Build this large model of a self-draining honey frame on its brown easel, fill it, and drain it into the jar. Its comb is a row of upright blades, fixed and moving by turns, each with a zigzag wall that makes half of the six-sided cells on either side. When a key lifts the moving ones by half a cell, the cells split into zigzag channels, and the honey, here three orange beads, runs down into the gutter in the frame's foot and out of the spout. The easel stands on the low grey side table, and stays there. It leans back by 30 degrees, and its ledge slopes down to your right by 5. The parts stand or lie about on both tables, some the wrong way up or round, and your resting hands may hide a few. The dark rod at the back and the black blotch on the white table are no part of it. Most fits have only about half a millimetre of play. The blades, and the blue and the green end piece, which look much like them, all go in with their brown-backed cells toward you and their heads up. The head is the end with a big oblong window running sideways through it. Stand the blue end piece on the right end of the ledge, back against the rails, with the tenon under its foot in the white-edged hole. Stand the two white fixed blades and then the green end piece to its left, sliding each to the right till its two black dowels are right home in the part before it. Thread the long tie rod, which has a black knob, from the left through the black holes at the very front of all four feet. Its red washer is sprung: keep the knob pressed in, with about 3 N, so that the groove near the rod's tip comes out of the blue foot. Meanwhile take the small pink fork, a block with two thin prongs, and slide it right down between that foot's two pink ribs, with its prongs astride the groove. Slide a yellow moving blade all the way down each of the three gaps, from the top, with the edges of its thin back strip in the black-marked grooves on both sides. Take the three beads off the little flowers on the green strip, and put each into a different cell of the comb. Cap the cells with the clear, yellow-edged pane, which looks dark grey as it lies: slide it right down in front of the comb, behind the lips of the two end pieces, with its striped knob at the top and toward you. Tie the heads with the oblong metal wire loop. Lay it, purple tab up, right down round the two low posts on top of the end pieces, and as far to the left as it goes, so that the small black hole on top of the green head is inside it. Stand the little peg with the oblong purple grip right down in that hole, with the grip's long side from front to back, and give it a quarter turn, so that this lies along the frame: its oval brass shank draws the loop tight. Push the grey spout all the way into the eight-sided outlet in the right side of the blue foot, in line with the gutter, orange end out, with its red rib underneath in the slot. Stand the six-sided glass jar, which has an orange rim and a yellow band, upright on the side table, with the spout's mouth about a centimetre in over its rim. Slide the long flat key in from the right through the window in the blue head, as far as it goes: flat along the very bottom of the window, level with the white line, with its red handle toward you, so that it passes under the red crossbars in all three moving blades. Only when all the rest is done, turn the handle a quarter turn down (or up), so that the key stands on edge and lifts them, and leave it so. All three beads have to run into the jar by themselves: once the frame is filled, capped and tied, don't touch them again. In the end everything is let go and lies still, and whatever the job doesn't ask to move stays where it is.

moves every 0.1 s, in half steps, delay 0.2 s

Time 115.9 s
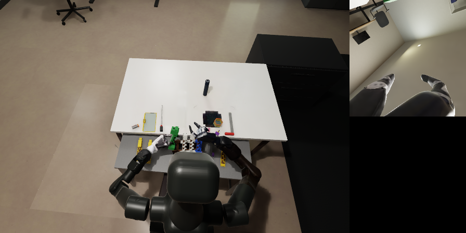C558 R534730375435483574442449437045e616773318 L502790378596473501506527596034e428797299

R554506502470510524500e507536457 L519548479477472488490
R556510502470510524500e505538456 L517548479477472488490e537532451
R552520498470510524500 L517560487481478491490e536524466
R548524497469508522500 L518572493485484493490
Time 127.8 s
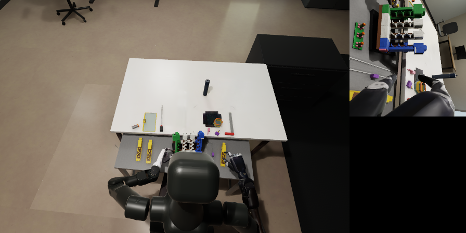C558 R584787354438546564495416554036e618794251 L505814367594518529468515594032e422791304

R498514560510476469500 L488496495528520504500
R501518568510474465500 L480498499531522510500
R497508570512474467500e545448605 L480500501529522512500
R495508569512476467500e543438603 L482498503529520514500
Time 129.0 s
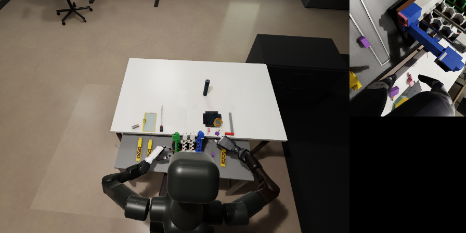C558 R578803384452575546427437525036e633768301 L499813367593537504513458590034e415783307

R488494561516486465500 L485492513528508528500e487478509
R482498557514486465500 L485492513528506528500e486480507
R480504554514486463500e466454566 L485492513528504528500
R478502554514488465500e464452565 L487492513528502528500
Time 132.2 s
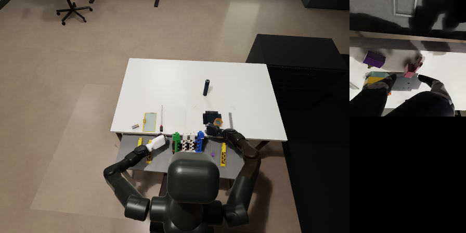C558 R573815411502582557400502500036e611747335 L482815401503540591599490501034e419777318

R494496502 L501506522503504510500
R500504498 L503506518503504508500
R502504498 L503504516503502508500e514508505
L503504514503502508500e512508503
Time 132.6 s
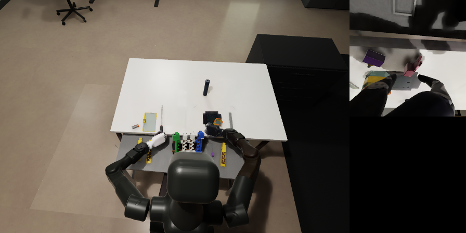C558 R572814412501582557400502499036e610746336 L482816405502538592600495500034e421777321

L503502512500502504500
L501506512500502506500
L501504508502502506500
L502500504
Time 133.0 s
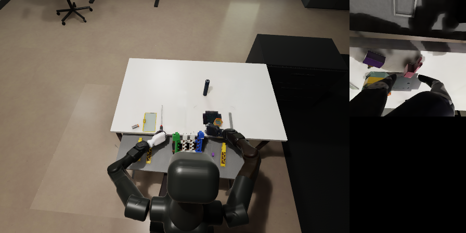C558 R572814411501582557400502499036e610745336 L482817408501538593600499500034e423778322

hold
hold
hold
hold
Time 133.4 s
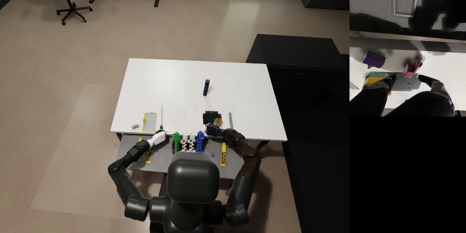C558 R572814411501582557400502499036e610745336 L482817409500537593600500500034e424777323

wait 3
R502498502494508502500
R504496502488516505500
R500494502486518503500
R496494500486516503500
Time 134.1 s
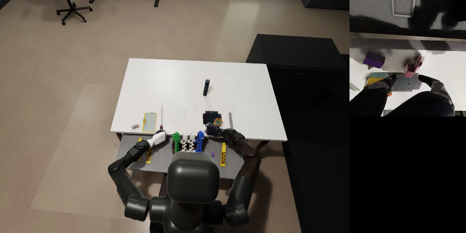C558 R573814412503584554400500505036e610745336 L482817409501537593600501499034e424777323

R498494500486514503500
R500496500486516503500e487478511
R500496502486518503500e485476513
R501488508488516501500
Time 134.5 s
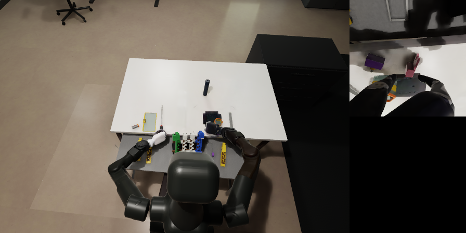C558 R573814411506590543402498518036e609743337 L482817409501537593600501499034e424777323

R497486508488514503500
R500492504486516503500
R500496502492510501500
hold
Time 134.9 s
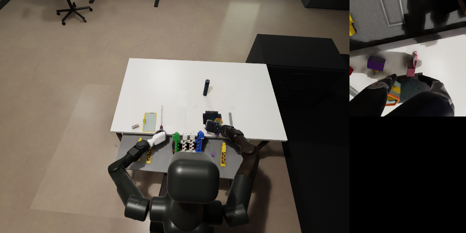C558 R573812412509594534405498530036e607740339 L482817409501537593600501499034e424777323

hold
hold
hold
R498514504498492500500
R496524506498484500500
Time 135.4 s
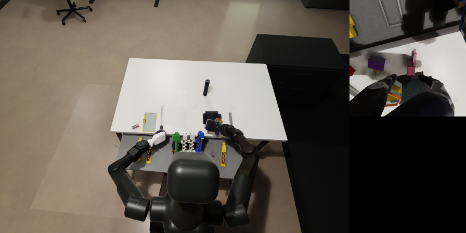C558 R573812413509594534405498531036e605740339 L482817409501537593600501499034e424777323

R493528509500484498500
R490524503498490498500
R492522501
R494518502
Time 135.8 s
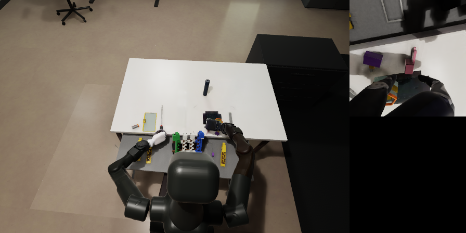C558 R572814415506594534402498522036e600743341 L482817409501537593600501499034e424777323

R496518504
R496518504
R494518502
R492512501
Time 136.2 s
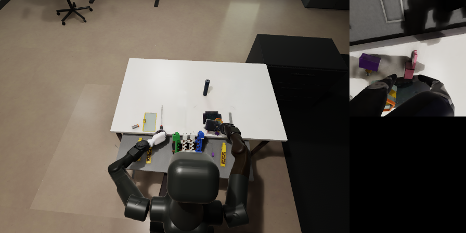C558 R573817416506594534402499522035e595745342 L482817409501537593600501499034e424777323

R492508499
R496504498500498500466
R500502500500500500466
R500502500500500500491
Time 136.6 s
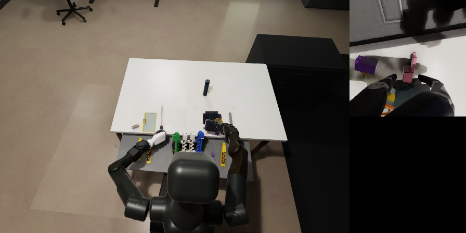C558 R572818416506594534402499521014e592747343 L482817409501537593600501499034e424777323

R500502500500500500491
R500502498500500502491
hold
hold
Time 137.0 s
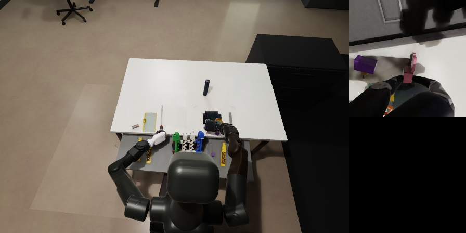C558 R571818416506594534402499521014e592747343 L482817409501537593600501499034e424777323

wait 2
L499500510
L497502518
L499502522
L503498516500500496500
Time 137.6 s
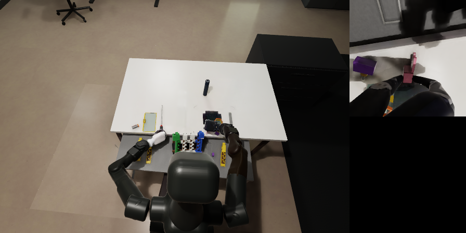C558 R571818416506594534402498521014e592747343 L481818410501537593600501499035e425777324

L503498514
L501502514
L501502516
L503500516
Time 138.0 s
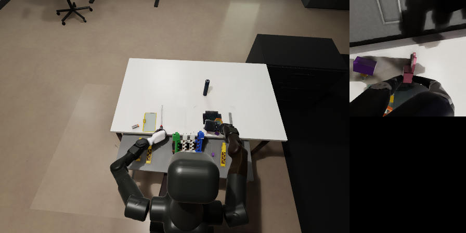C558 R571818416506594534402498521014e592747343 L481819412501537593600501498035e427777325

L505498512
L502496506e508510497
L502496502e504512494
L500500500500498498463
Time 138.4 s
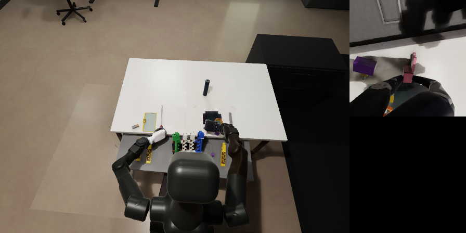C558 R571818416506594534402498521014e592747343 L481819415502537593600501498035e429778327

L500506496498498500463
L500504498498500500485
L500504498500500500485
L500502498500500500485
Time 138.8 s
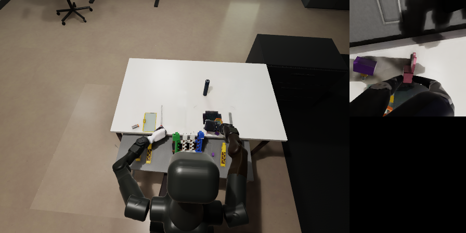C558 R571818416506594534402498521014e592747343 L481818415501536593600500499021e430778326

hold
hold
hold
hold
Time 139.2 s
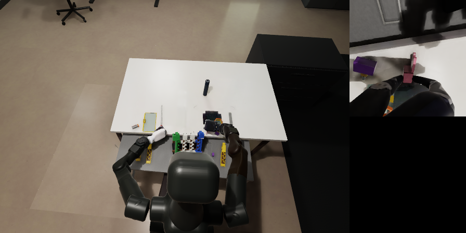C558 R571818416506594534402498521014e593746343 L481818415501536593600500499021e429778326

R500490502 L498486500
R500478504 L498468500
R502472504 L494446494500498496490
R502472506 L489428491501498490490
R506470506504500500491 L487418485503498484490
R510470503506500500491 L485418483503498482490
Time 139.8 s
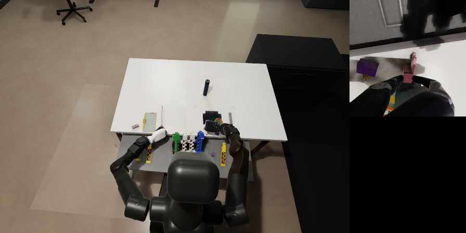C558 R572817414506594532402499521014e595744343 L482812413502538592600498498021e425776325

R516472501506500498491 L485422481503498482490
R514478505e504470504 L487450489503498488490
R512476505e500470504 L487448487503500484490
R504470504506496500491 L489438479500500476490
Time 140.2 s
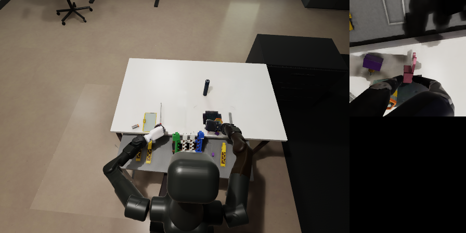C558 R574814414506594534402499522014e598739343 L480798409506537593599487499021e418773321

R502468502506498502491 L488426477504500474490
R518468497510498499491 L484424475504500470490
R527464490514496499491 L482426471502500466490
R529470490512498499491 L484442477502500476490
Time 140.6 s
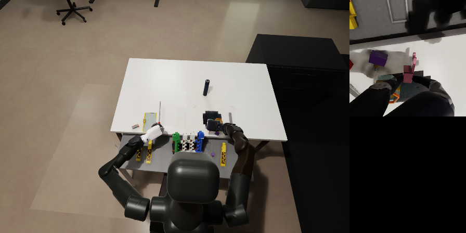C558 R574810413505592538402497519014e600734342 L479787404513536593595469498021e413772317

R533466490512498499491 L484444477502500474490
R533464486514496497491 L484434471502502464490
R525470490510498497491 L487450479502500476490
R523472490512498499491 L485456479502500476490
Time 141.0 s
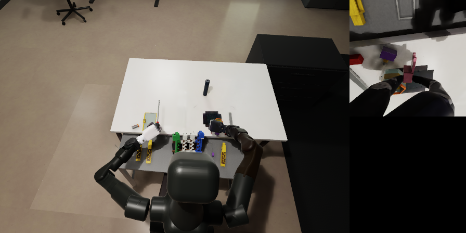C558 R579806410504589545401496516014e607729339 L476775399521532592586450497021e409772312

R521470487518494499491 L484444473500502464490
R525470478518494499491 L480438469501504460490
R529468478518496499491 L480442469501504462490
R525470478518496499491 L482448469499504460490
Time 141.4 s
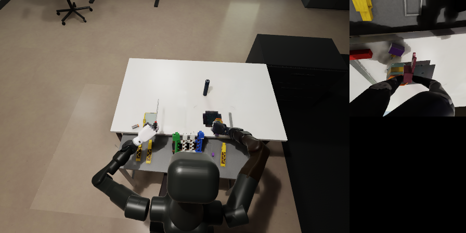C558 R582802407503584554401496512014e613725336 L474766394530527591574433496021e407774307

R521476479518496499491e548496467 L484450469497506460490
R516480477518496499491e548504465 L482454469497506460490
R520482477518498501491 L482458471497506460490e508530471
R522492472516496499491 L484464471497506460490e512532473
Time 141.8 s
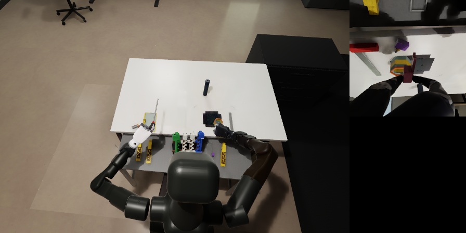C558 R583795403500575566400495506014e620722331 L471757387540520589553415495021e406777301

R512490477518496499491 L486468471495508460490
R506490478518496499491e538518467 L486472471493508460490
R504492476516494499491e541528461 L484472473493508460490
R510502473514498499491 L484476473493510460490
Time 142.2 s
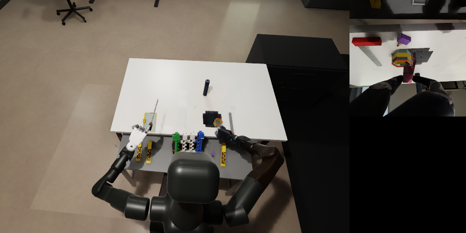C558 R584793399497566575400495501014e627724326 L468751382549512586528404497021e408781296

R512510473514500497491 L484480473493510462490
R507508482508500499491 L491488485497506478490
R507510482506500500491 L493490486495506480490
R501504484510498499491e522536470 L489486485494508474490
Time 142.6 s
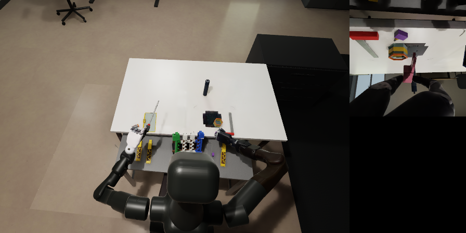C558 R584792395495559581400495497014e633730319 L466748377556504583506400502021e410785292

R499504484510498501491e520536471 L489488485496506476490
R505518480504498498491 L491492487495504480490
R501520482504498498491 L493492488495504480490
R491506491508498499491 L491492489495506482490
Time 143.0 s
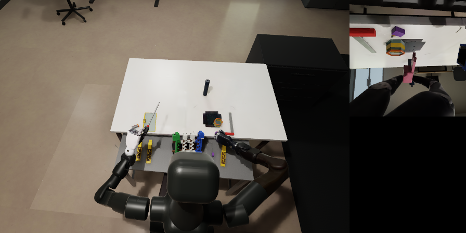C558 R583793392494553585400496495014e636735315 L464747375560500580491401506021e411787290

R489504491508498499491 L491494491495506482490
R493510488 L491494493497502486490e511512491
R498508494 L496494496499500492490e510510495
Re503516492 L498494498
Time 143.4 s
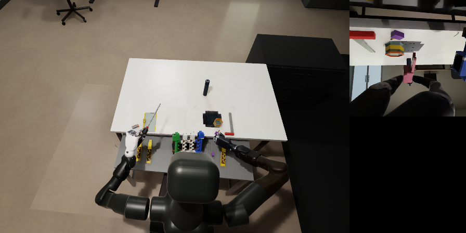C558 R581793390493549587400497493014e637739313 L463747373563496578481402510021e412789288

R498496502e503514492 L498494500
R504506498 L498494500
R504508496 L498494502
R500496502 L498496502
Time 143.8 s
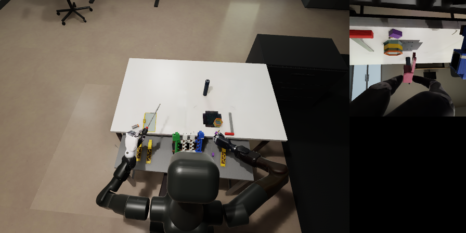C558 R581794390492549587400497493014e638741312 L463746372563495578480403510021e412790287

R498494504
hold
hold
hold
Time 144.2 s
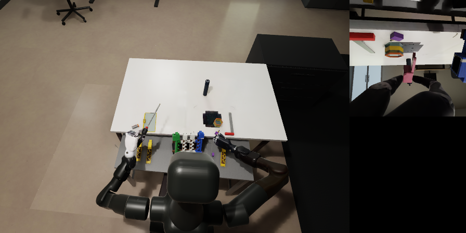C558 R581793390492548587400497493014e638741312 L463746372563495578479403511021e412790287

hold
R491502493508496501491 L495502492495506486490
R485504483516494501491 L489502483488512473490
R478514477516494501491 L490508477486514467490
R472526472514496501491 L490512477484514467490
